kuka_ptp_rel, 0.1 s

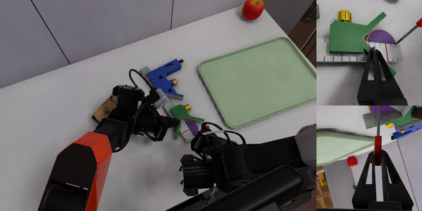R joints 70 107 -68 50 -50 -68, 219 -111 85, 71 -24 -66, 55 78 31, 8. L joints -39 126 -73 -3 -51 19, 288 -58 35, -19 -85 -49, -91 -4 41, 0. Camera 91 90 687, 38 -17 -91, -40 -92 0

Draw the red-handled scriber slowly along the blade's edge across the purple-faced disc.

R: PTP_REL {A1 0.01, A2 -0.12, A3 0.17, A4 -0.04, A5 0.02, A6 -0.02}
R: GRIP(0.0)
